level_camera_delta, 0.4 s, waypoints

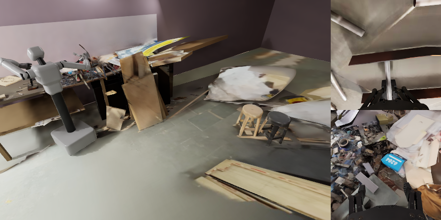R -1462 953 2660, -82 57 10, 14 1 99, 72. L -1888 1080 2156, -18 98 -12, 55 -1 -84, 8. Camera 1097, 0 57 82, 100 0 0

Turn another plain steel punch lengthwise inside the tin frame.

L500466498501504500492
